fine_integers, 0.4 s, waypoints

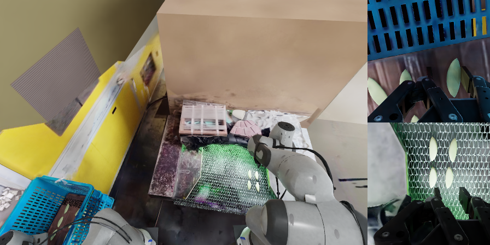R 345 -389 168, -8 2 -100, 19 98 0, 32. L -27 837 -96, -11 3 -99, 37 93 -1, 44. Camera -77 33 1129, 62 1 -79, -2 -100 -3
34537,-38926,16804,-2930,-30436,-120,3150,-2663,83668,-9597,-5686,-29734,-113,4353

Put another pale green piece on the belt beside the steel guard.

34539,-38923,16807,-2949,-30438,-134,3147,-2404,83598,-9304,-5711,-29871,-194,22
